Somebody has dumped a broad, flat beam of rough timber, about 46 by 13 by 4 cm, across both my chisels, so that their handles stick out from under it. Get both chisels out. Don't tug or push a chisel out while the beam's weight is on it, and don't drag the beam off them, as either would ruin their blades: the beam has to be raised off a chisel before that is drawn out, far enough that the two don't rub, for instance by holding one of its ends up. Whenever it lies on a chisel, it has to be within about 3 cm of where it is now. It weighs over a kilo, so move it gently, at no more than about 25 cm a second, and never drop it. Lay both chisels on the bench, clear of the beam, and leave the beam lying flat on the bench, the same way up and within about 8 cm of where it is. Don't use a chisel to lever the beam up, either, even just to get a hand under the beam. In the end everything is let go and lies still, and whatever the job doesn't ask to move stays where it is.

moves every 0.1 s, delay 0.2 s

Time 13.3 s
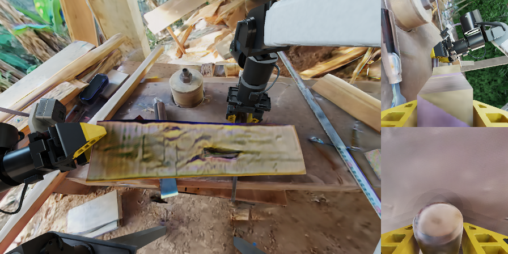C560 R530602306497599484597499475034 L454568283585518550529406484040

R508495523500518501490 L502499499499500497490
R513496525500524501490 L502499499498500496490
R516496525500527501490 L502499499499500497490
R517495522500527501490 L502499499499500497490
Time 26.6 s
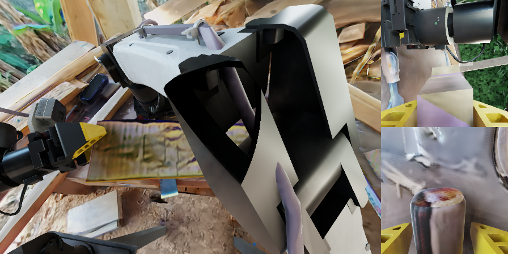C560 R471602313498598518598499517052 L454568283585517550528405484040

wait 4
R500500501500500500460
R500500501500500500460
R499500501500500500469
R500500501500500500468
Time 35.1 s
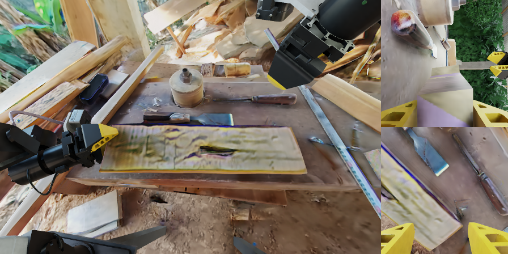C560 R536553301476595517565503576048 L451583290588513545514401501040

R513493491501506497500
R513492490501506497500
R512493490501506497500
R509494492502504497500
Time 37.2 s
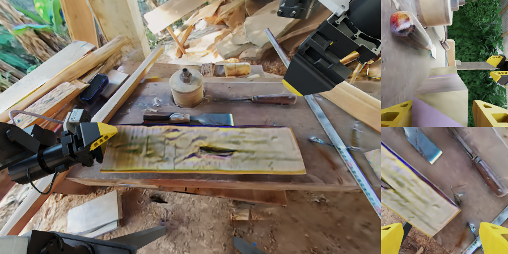C560 R542551297481596518572501570078 L451583290588513545513401502063

L505504495499500511500
L506512493496500512500
L506521493494500515500
L506527493493500517500
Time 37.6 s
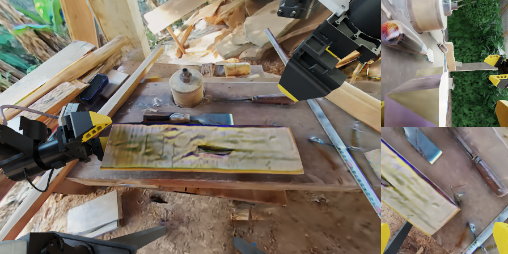C560 R542551297481596518572501570093 L451579292587513547516401497088

L506530492493500519500
L505531492493499519500
L505529492494499521500
L504527493495499522500
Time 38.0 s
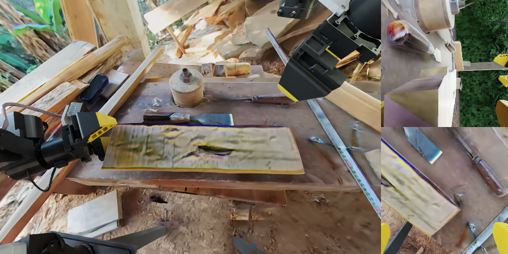C560 R542551297481596518572501570093 L452582292586520547524403497088

L503525494496499522500
L501524495497499523500
L500524495497498523500
L499524495497498523500
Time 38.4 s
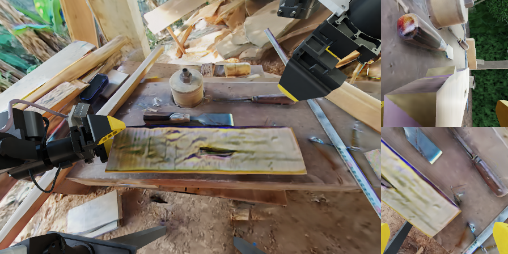C560 R542551297481596518572501570093 L454585291583532545536407499088

L497524496497497523500
L495524497498497523500
L493524497498497523500
L491524497499497523500
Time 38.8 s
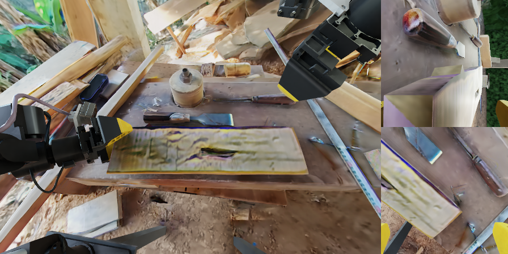C560 R542551297481596518572501570093 L456586290579542544547412499088

L490524498499497523500
L489523498499497523500
L486523498499496522500
L484522498499496521500
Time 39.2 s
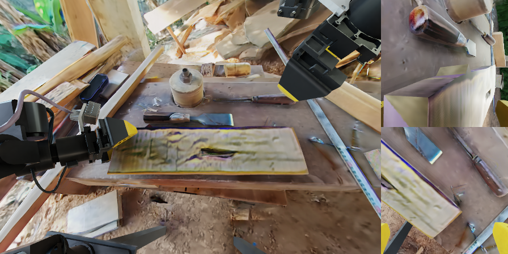C560 R542551297481596518572501570093 L457588290575551543557418499088

L482520498500496519500
L481519499500496518500
L479516500502497517500
L477515501502497516500
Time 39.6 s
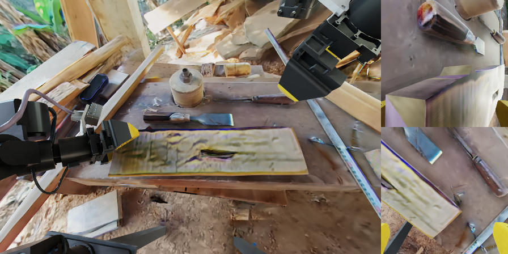C560 R542551297481596518572501570093 L457590289572555543561421501088

L475514502503497516500
L473513504503498515500
L474505505503498515500
L476497507503499515500
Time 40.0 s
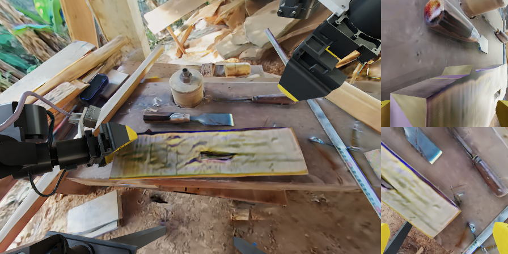C560 R542551297481596518572501570093 L455591288571557542562422502088

L476482509505499515500
L474473510506499515500
L474478508506499517500
L475491504502498518500
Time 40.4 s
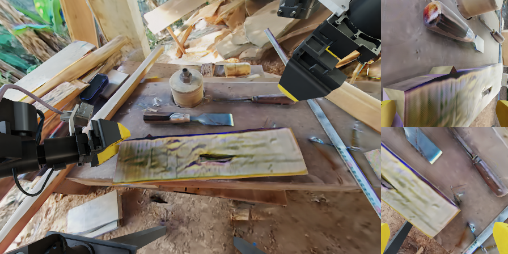C560 R542551297481596518572501570093 L453587287572556541561421503089

L476499501499498518500
L476502501499497518500
L477505501499497519500
L478508500498497518500
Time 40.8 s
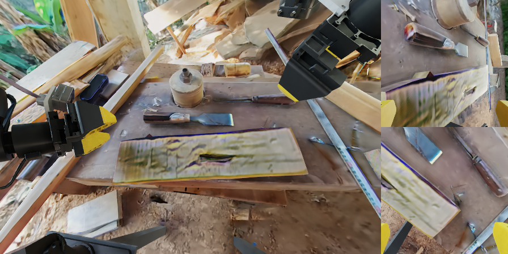C560 R542551297481596518572501570094 L450573290573553544559420498089

L478510499498497518500
L478512499497497518500
L479512499497498518500
L479512500498498518500
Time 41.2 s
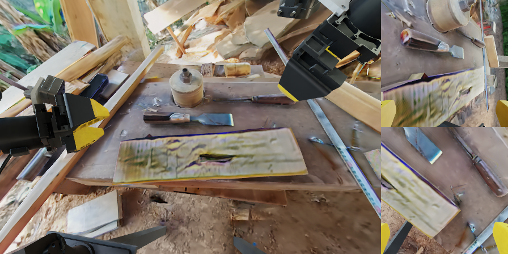C560 R542551297481596518572501570094 L450569290573552545559420497089

L479513499498498518500
L480517498497497518500
L480519498497497518500
L481520498496497518500
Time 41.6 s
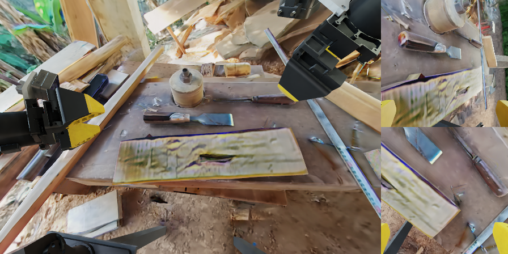C560 R542551297481596518572501570094 L449566290573552545559420496089

L481521499496497518500
L481521499496497518500
L481521498496497518500
L481521498496497518500
L482520498495497516500
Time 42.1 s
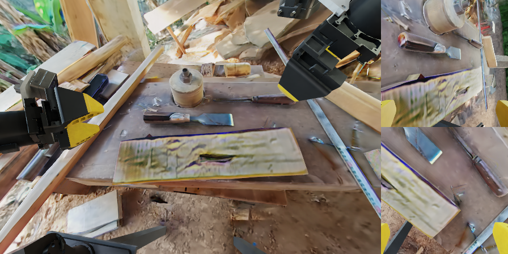C560 R542551297481596518572501570094 L449566290572552545560420496089

L484519498495497514500
L486517499495497512500
L488514499495497510500
L490512499496497508500
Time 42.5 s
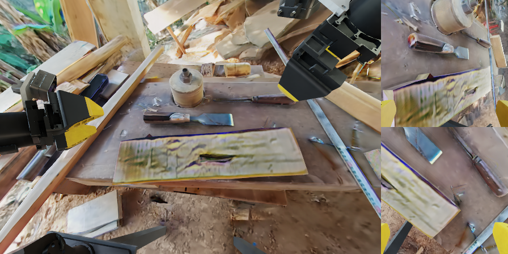C560 R542551297481596518572501570094 L447568290569556546565424496089

L493509499497498506500
L495506499498499504500
L498504499
L499502500
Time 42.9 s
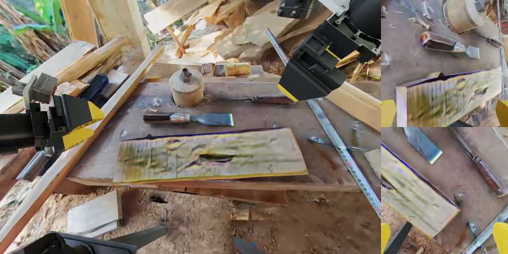C560 R542551297481596518572501570094 L445570290563563545571429499089

hold
hold
hold
hold
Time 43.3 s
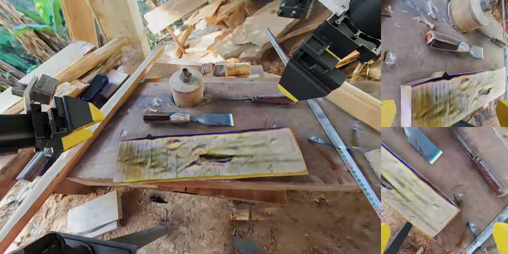C560 R542551297481596518572501570094 L444571290562564545572431500089

hold
hold
hold
hold
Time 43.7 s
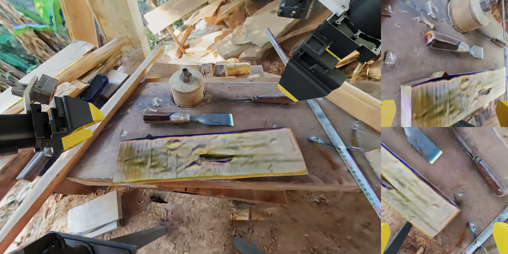C560 R542551297481596518572501570094 L444571290562564545572431500088

hold
hold
hold
hold
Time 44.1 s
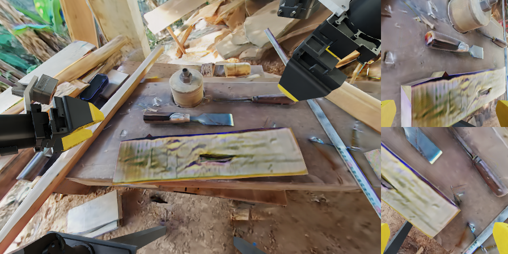C560 R542551297481596518572501570094 L444571290562564545572431500088

hold
hold
hold
hold
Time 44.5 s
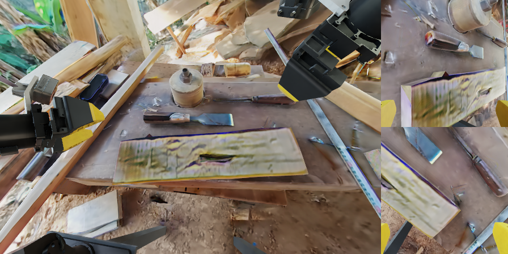C560 R542551297481596518572501570094 L444571290562564545572431500088

done
